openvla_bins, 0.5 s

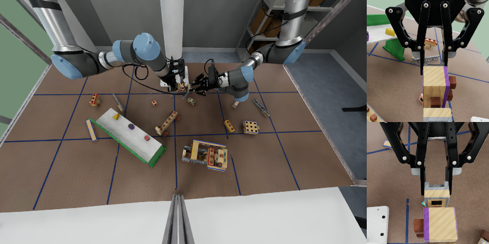R -47 -214 665, 26 13 96, 3 99 -14, 31. L 48 -213 692, -88 7 48, -2 -99 12, 31. Camera 809, 5 -42 -91

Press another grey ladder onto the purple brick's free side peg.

128 128 128 128 128 128 0 125 129 127 128 128 128 1
